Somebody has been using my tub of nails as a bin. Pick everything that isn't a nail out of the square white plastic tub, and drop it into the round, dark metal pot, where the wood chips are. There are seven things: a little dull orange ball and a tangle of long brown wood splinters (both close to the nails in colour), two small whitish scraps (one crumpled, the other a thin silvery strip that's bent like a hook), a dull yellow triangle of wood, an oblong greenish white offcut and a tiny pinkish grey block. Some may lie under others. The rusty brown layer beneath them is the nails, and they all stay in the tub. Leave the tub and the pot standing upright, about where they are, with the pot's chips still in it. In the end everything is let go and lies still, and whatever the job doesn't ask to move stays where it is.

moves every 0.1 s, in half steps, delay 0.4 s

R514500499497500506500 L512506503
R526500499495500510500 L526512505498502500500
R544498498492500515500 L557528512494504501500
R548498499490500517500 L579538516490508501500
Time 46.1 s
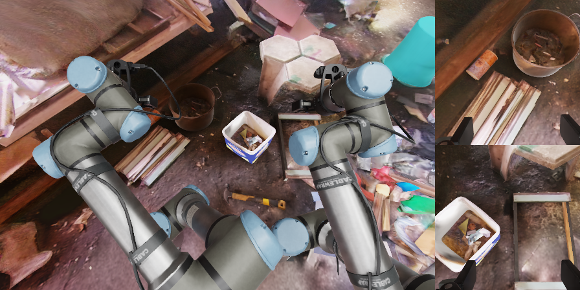C561 R578656370502589546600499498087 L433658373503589546600497498088

R558498500488500521500 L608552523486510503489
R559500498488500523500 L620558526486510503489
R562500498488500523500 L632564527484512502479
R562498498488500523500 L630566527484512500489
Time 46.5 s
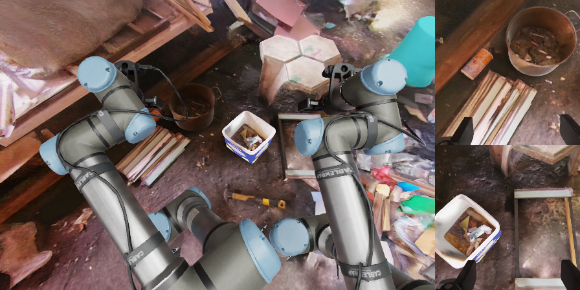C561 R583657370496590542600505498087 L439661375504590544600498497088

R560498500488500521500 L632564527482514500480
R557498498490500519500 L632562527482514500489
R546500499490500517500 L632560527480516502479
R542498498492500515500 L630562527480516500488
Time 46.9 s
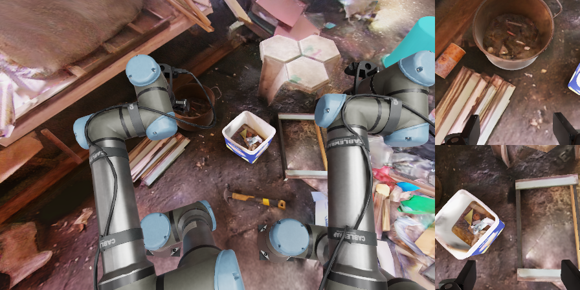C561 R594657369483592535598519497087 L461672379505594535599498490072

R524498500495500510500 L632560529482516500479
R510498499 L632562527482514498489
L634562527482514498480
L632562527482514498489
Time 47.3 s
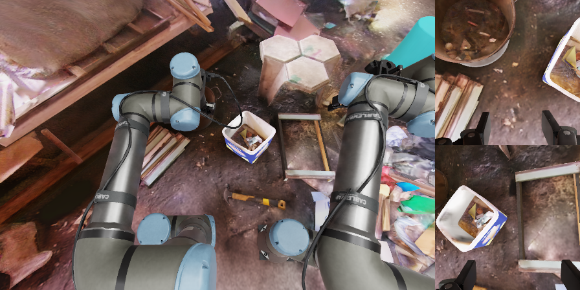C561 R604657369472592529595531495087 L485683384508597523598497481051

L630568527484514498480
L628572527486512499489
L616586522486510499489
L609594519488510497500
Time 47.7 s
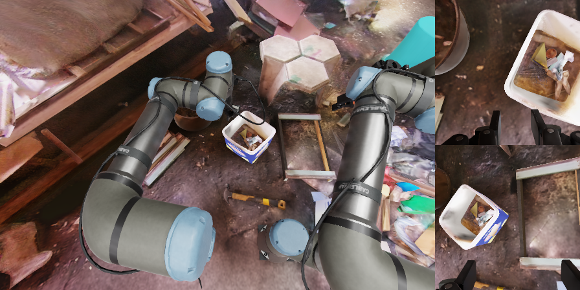C561 R606657369469591527594534495087 L509695389510599510596493472030

L585602513492508497500
L567602511494506497500
L540588504
L526578501
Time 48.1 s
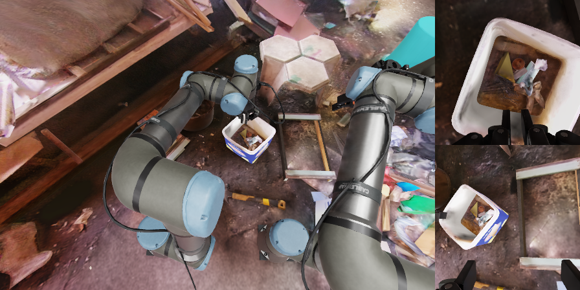C561 R606657369469591527594534495087 L532709393511599500593490466014

L512552497
L508538499
L504518498
L502510500
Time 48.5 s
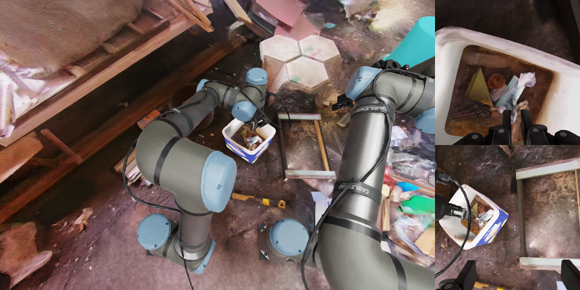C561 R606657369469591527594534495087 L543726395512599496592487463013

hold
hold
L502514498500500502500
L502524496
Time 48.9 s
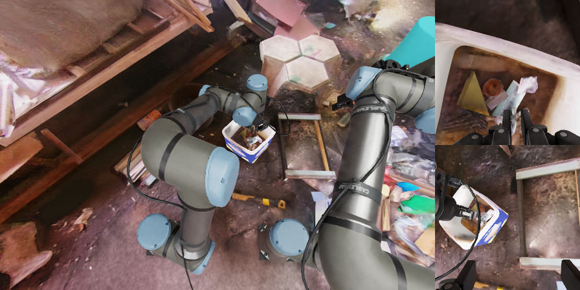C561 R606657369469591527594534495087 L544732395512599496592487463013

L503538494501500506500
L503544492
L503546494
L502542496500500502500
L502532498
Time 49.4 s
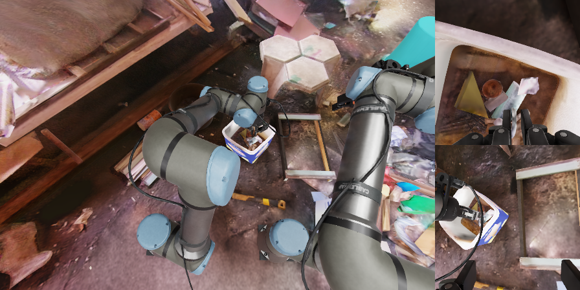C561 R606657369469591527594534495087 L544735395511599496592488463013

L502528498
L502520498
L502516498
L502508498500500500493
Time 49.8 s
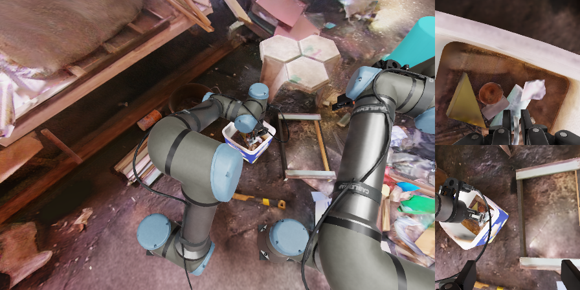C561 R606657369469591527594534495087 L545742394509600497592490463013

L500504500500500500493
L500502500500500500487
L500502500500500502493
L500502500500500502493
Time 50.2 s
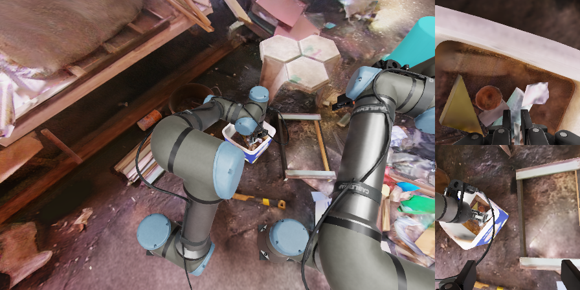C561 R606657369469591527594534495087 L545745393509600497592491463013

L500500500500500500495
L500492500
L498486500
L498468502
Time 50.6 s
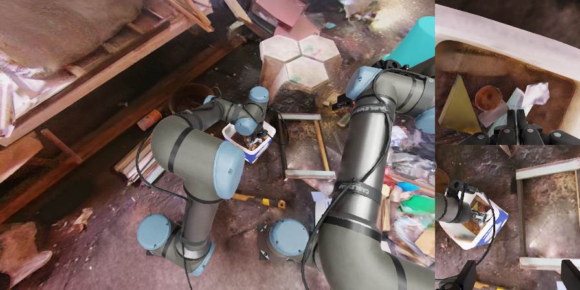C561 R606657369469591527594534495087 L545746393508600497593491463005

L496454504
L495436506
L494426503
L493408505
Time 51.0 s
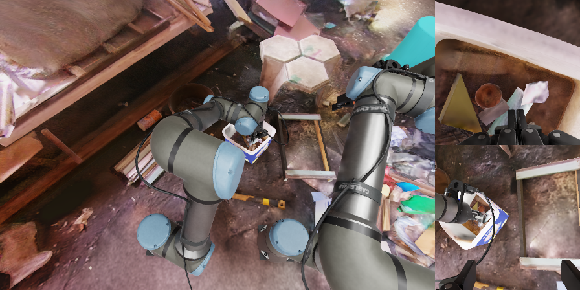C561 R606657369469591527594534495087 L545745393509600497592491463004

L491398505
L491400507
L493408505
L496434504
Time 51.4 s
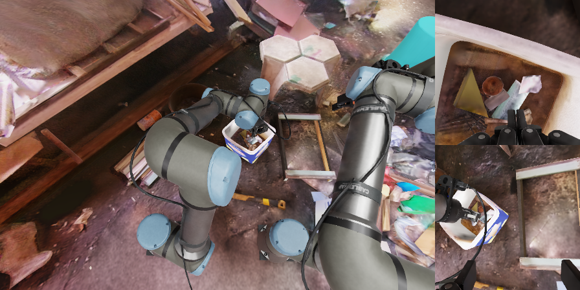C561 R606657369469591527594534495087 L544734394509600497592491463004

L496452504
L498478502
L498486502
L500496500
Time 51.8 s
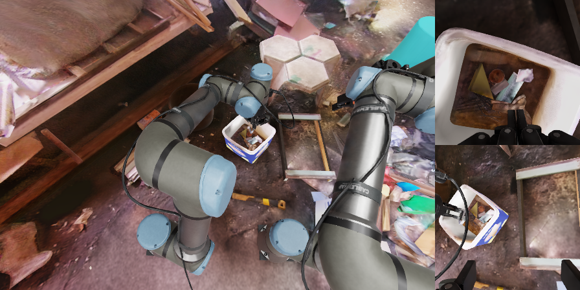C561 R606657369469591527594534495087 L543717394509600497592491463004

L500496500
hold
hold
hold
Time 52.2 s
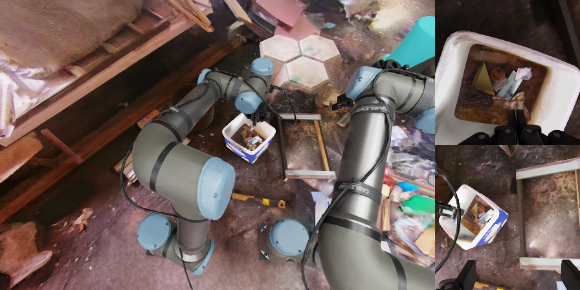C561 R606657369469591527594534495087 L542713395509600497592491463004

L489496507
L476494516500500502496
L446488535500500504496
L427486547
L399488564502500504496
L386488573
L375492580504500504496
L375496580
L377502580502500504496
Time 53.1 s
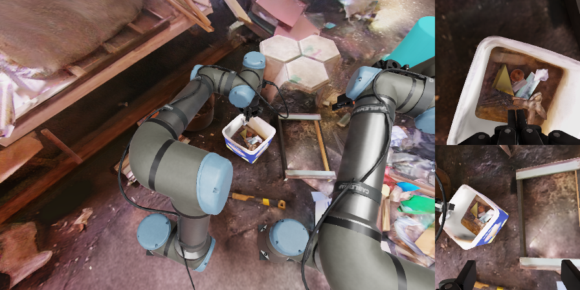C561 R606657369469591527594534495087 L532711401507600497593492463004

L375502582502500504496
L375508580501500506496
L375514580
L386544575502500504496
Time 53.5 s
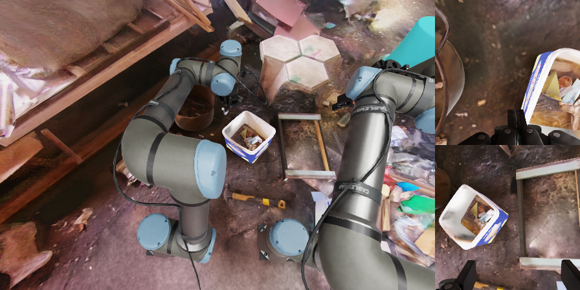C561 R606657369469591527594534495087 L510709415505600499593495463004

L393568570
L419598550
L440608538500500502496
L468604519
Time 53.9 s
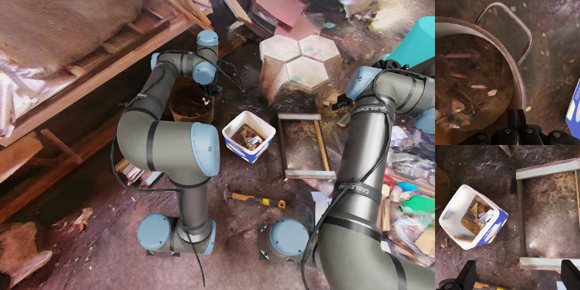C561 R606657369469591527594534495087 L488711430502600500593498463004

L479590512
L490562503498500500524
L494544503498500500524
L496522502500500500524
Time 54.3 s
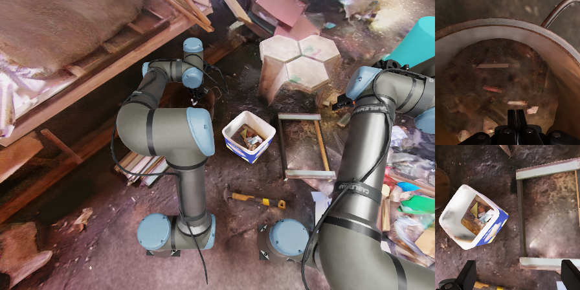C561 R606657369469591527594534495087 L474727439500600501593500463004

L498512502500500500512
L498506500
hold
L500504498
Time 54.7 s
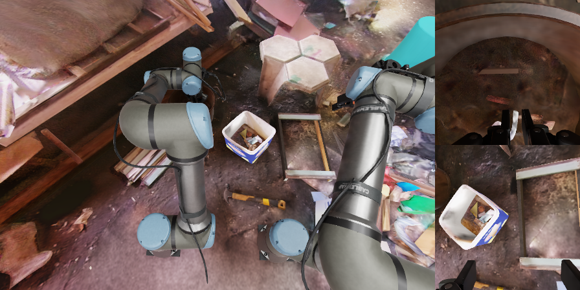C561 R606657369469591527594534495087 L472737440500600500593500463021

hold
hold
hold
hold
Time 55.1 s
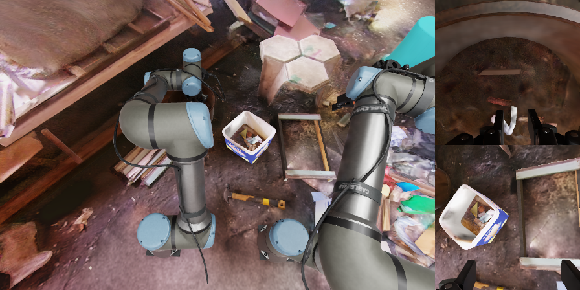C561 R606657369469591527594534495087 L472738440500600500593500463028

hold
L502488498500494500500
L507474495500490500500
L515440487500478500500
L526414482500472498500
L545390468498460498500
L561384456498456498500
L583396438498450498500
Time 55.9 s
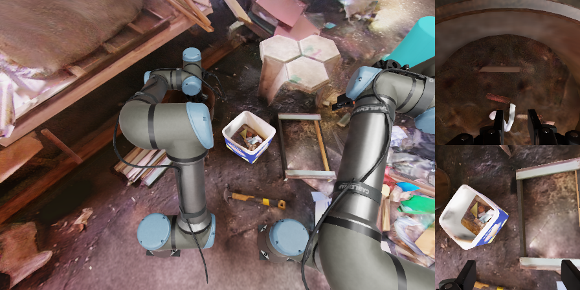C561 R606657369469591527594534495087 L472736439500600500594500467028

L594416427498448498500
L607448416496446498500
L611468411496444498500
L616488407496444498500
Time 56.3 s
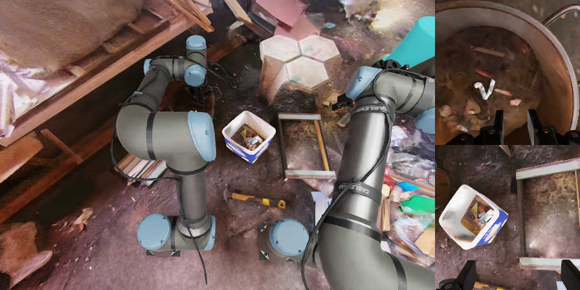C561 R606657369469591527594534495087 L480718433501600499600499491028

L616492407496446500500
L616498409496448500500
L616500409496450500500
L611522413496454498500
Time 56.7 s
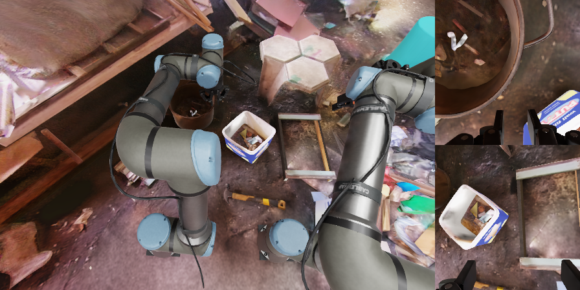C561 R606657369469591527594534495087 L499709418503600497597497526028

L607540416496458500500
L583566434496466500500
L563578448496472500500
L535580471498484500500
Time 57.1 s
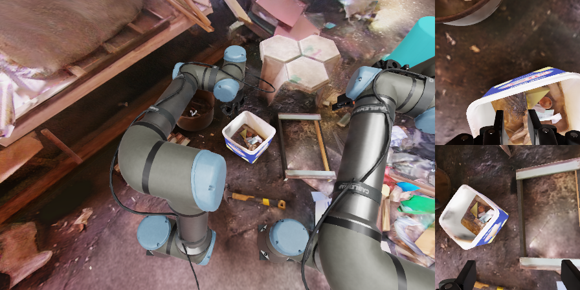C561 R606657369469591527594534495087 L520710401505600496583498556028

L524570482500494500500
L511548493
L507534495
L502514498
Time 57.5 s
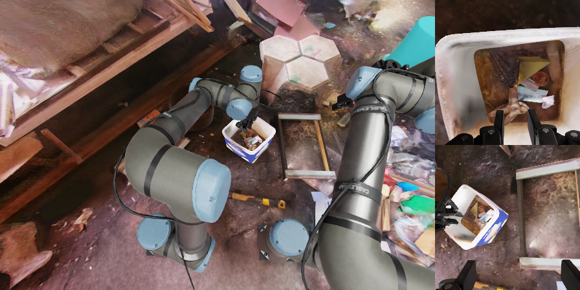C561 R606657369469591527594534495087 L535721390506600494569500572028

L502506498
hold
hold
L500508498
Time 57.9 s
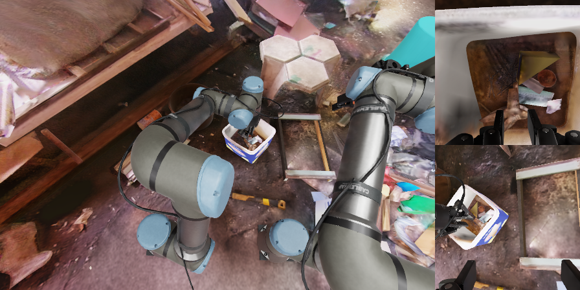C561 R606657369469591527594534495087 L537730388506600495568500573028

L500518500
L500534500
L502544500
L502546498
L502542498
L502536498
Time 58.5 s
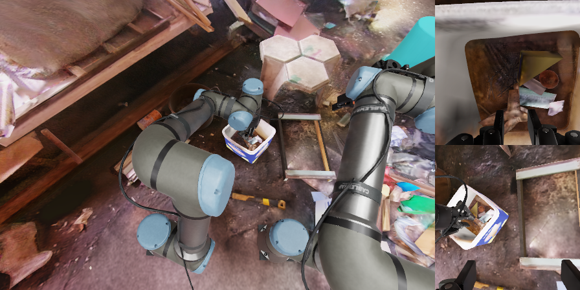C561 R606657369469591527594534495087 L537733388506600495568500573028

L502532498
L502526498
L500522498
L500516498
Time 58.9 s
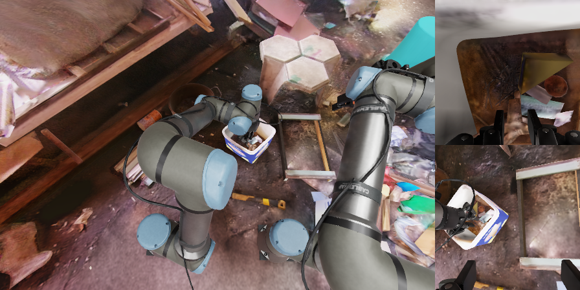C561 R606657369469591527594534495087 L537740388506600495568500573028

L500512498
L502504500500500500488
L502502500500500500488
L500500500500500500473
